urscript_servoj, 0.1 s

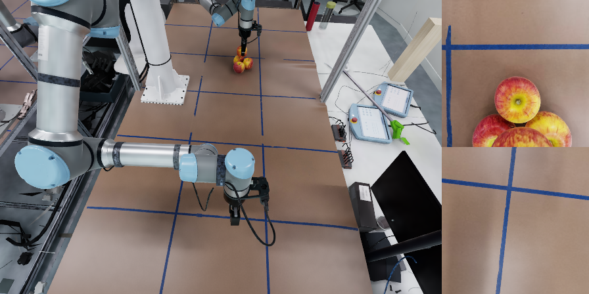R joints 90 -98 99 -90 131 -4, 434 -837 203, -1 -5 -100, 8 -100 5, 88. L joints -43 -115 -104 -88 -119 -57, 470 263 125, 0 1 -100, -2 -100 -1, 71. Camera 399 -1114 996, -2 57 -82, 100 6 1
servoj([1.5683, -1.7027, 1.7235, -1.5791, 2.2875, -0.0733]) # right
rq_move(0) # right
servoj([-0.7445, -2.0144, -1.8185, -1.5309, -2.0781, -1.0012]) # left
rq_move(48) # left

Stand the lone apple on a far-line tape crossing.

servoj([-0.7492, -2.0172, -1.8261, -1.5209, -2.0806, -0.9980]) # left
rq_move(165) # left
